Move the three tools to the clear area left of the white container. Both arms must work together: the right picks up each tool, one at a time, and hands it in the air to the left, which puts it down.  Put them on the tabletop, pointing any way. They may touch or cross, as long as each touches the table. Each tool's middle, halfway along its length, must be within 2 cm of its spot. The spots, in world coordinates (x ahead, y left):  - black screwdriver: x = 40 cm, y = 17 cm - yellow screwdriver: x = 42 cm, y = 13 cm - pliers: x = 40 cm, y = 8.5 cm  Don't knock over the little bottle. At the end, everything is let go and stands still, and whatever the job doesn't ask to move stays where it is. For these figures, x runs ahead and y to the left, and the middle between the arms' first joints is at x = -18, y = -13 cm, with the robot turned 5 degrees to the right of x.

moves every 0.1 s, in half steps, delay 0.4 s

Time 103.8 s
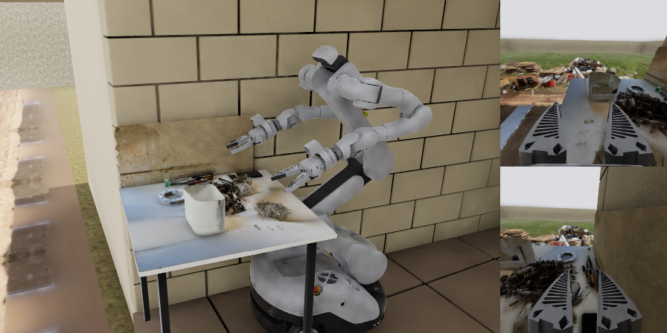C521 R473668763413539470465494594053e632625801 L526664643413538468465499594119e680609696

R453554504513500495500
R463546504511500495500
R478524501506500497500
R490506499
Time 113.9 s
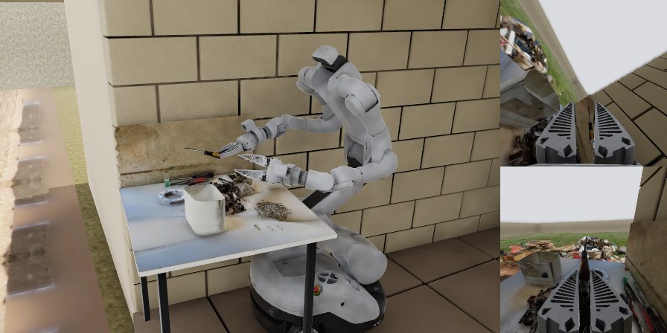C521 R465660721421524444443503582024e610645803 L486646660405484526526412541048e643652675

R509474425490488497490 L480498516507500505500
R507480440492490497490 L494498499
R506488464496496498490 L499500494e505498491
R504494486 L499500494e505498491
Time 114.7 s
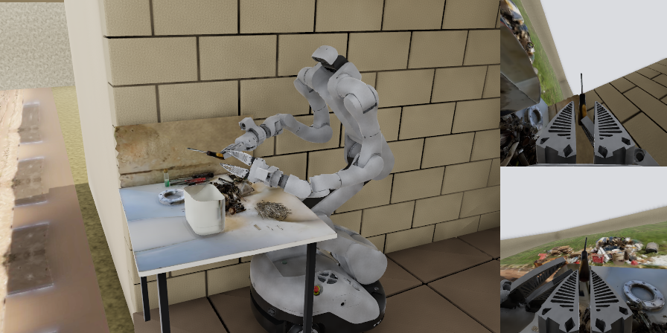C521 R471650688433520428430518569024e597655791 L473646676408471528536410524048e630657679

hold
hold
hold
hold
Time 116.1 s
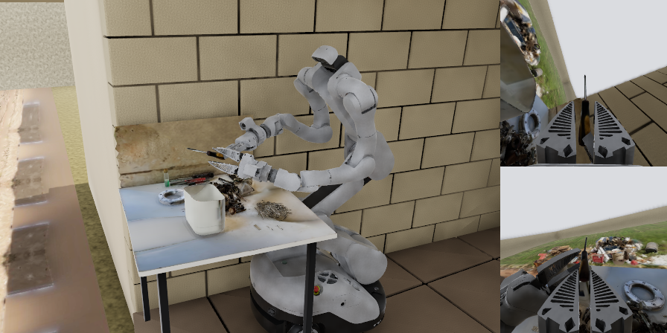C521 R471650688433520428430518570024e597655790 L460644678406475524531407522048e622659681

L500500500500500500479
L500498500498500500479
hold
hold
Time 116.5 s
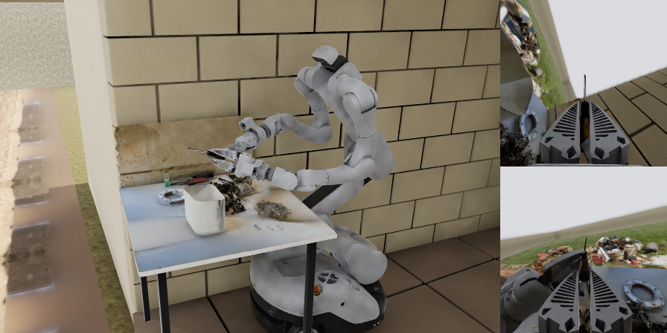C521 R471649688433520428430518570024e597655790 L458643678406475524530407522022e621660679

hold
hold
R500502500500498500517
R500502500500498500517
R500500500500500500516
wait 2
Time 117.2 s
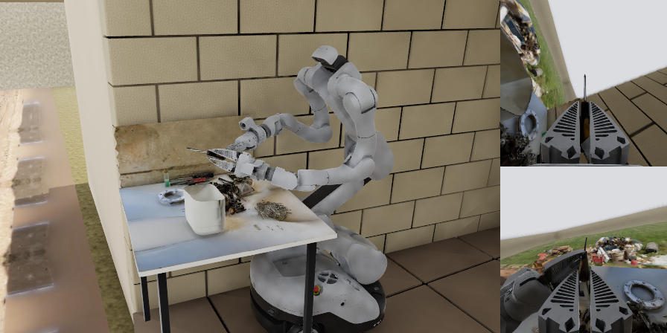C521 R471649688433520428430518570024e597655790 L458643678406475524530407522022e621660679

hold
hold
R514498522
R527494544502504500500
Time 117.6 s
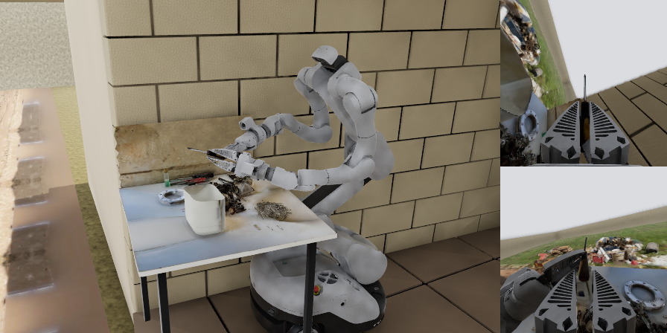C521 R471649688433520428430518569039e598654791 L458643678406475524530407522022e621659679

R527498574506514501500 L508492481
R521506597508522499500 L519484462496498498490
R507516610510528497500 L528478449489498495490
R495522612512532497500 L535478444483496492490e533490462
R483526609514534498500 L540480436473494487490
R478526604512536497500 L545486431466492482490
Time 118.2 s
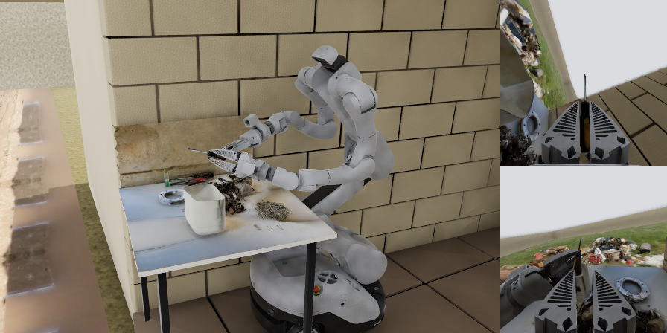C521 R475648698429521433435516574039e606650796 L459642675406476523529407523022e622659677

R474526600512536497500 L546488435464492480490
R470530599514534498500 L545490441462492479490
R470542597519530496500 L541496442460492479490
R471552595521528494500 L539502442460492479490
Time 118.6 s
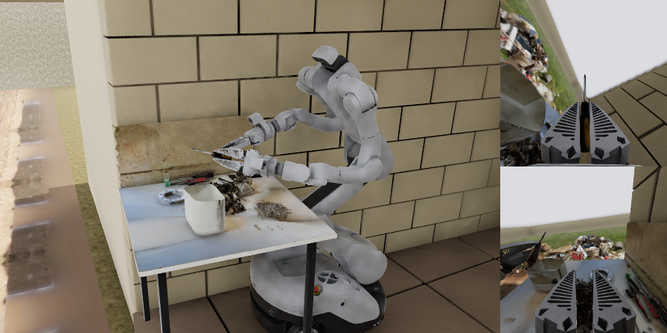C521 R472653721416527453454509588039e618641799 L466639660403487521520410539022e628657670

R471560593525522495500 L535512442461492475490
R469566593527518493500 L533518442461494473490
R471574587529512491500 L527526443461496473490
R472578583531508492500 L521534442463496471490
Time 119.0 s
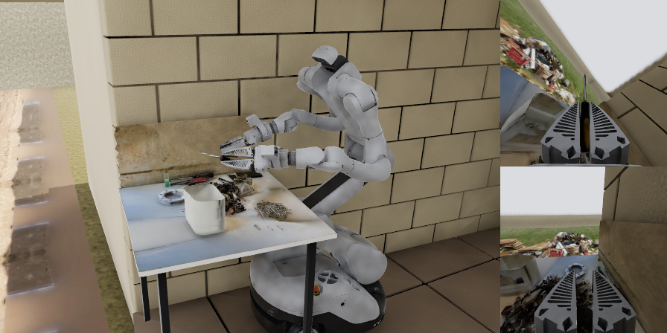C521 R466660741408533477476498597039e621639795 L475638645401508513503423564022e635653661

R475578572529502489500 L515546443465496470490
R479576560527498489500 L511554445468498468490e494444413
R485560544523496493500 L506566448470498466490e491434408
R488550533519496492500 L503572444470496466490
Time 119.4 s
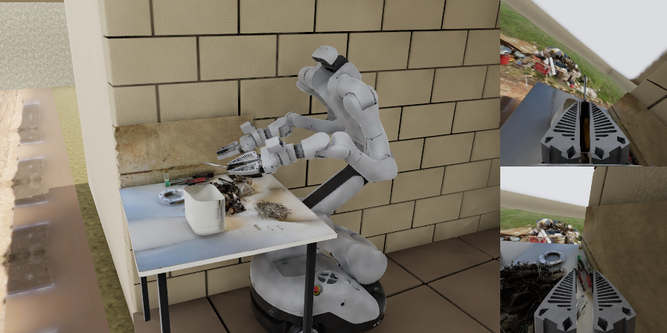C521 R460674760409540495486480597039e617642793 L481644631405530502485445582022e637647649

R494526519511498495500 L498578451476498467490
R495506507 L495586457478500467490e456446432
R498498504 L490594465483498470490e451448438
R498498504 L488600468487498470490
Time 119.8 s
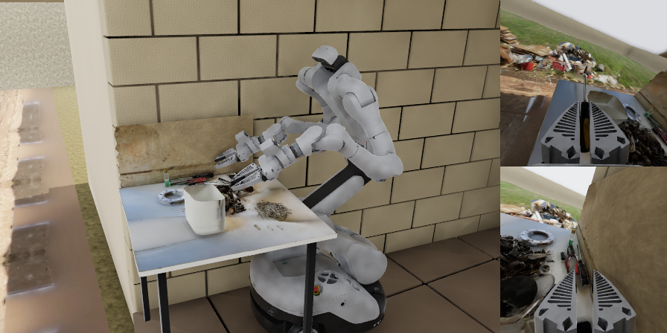C521 R457687770411546502484466593039e611646797 L484655621413549492473468591022e635639636

R500500504 L482598480493498475490
R500500504 L480592483496498481490
L486582486497498488490e461496489
L489572493499498492490e475496493
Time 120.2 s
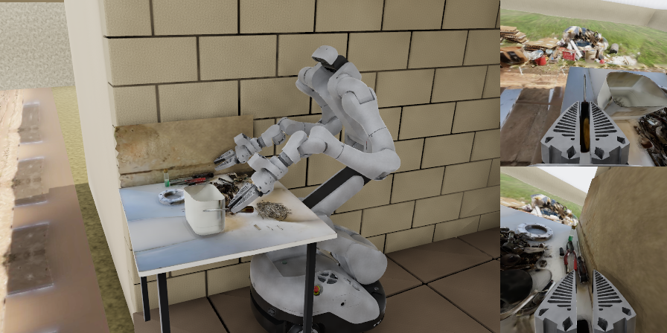C521 R456690772412548503482462591039e610647798 L483678613429568481467492594022e624630623

L493550489
L495536493
L497520496
L500510500
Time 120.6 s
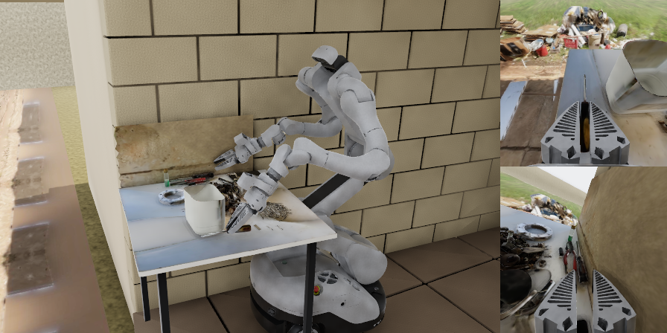C521 R456690772412548503482462591039e609647798 L481698612439576479466499594022e614629620

hold
hold
R484510498501500494495 L500502500502500500514
R468520496503500488495 L500502500502500500510
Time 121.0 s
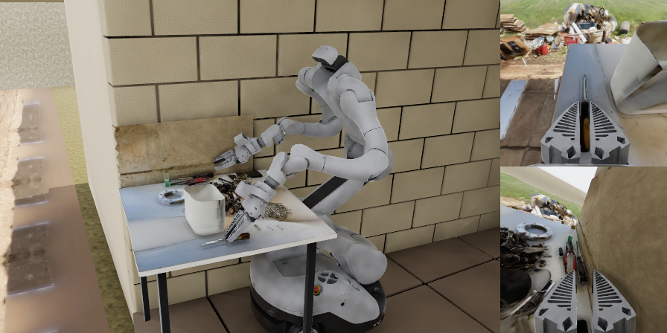C521 R456690772412548503482462591039e609648798 L480704611440577478466500594022e613630619

R458526495504500486500 L504482500500498500509
R456530495501500488500 L508460501500498502500
R464530496501500492500 L513432510503502510500
R474530495501500494500 L523416513504502517500
R486526496 L532414518505502523500
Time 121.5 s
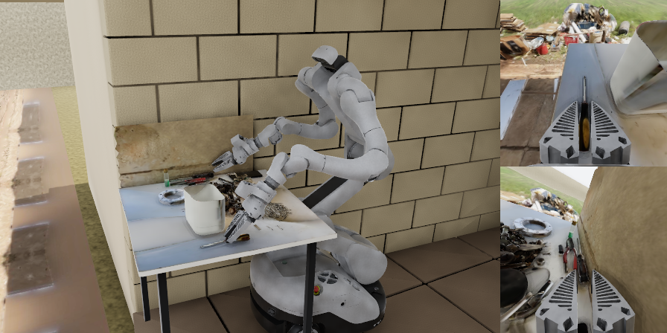C521 R453694772415553504480461590034e603651796 L480704610439576478465500594030e614629619

R492518499 L534414520507500529500
R499508494 L534440518507500523500
R504502486 L528464519506500517500
R504500486 L517484512503500508500
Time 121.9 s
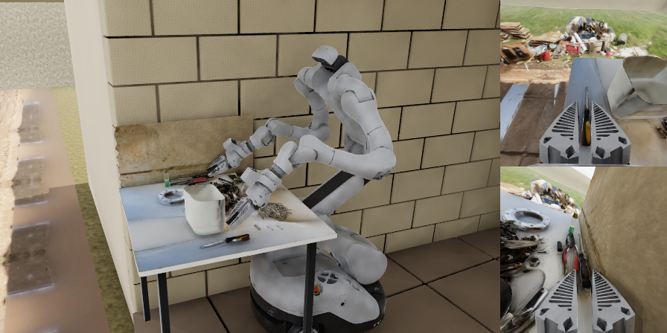C521 R447700772418557505478461589034e594656793 L482686609432570478464495593030e622627620

R504500486 L507500511
R498502498 L502502504
R495504509
R495508511498498498491
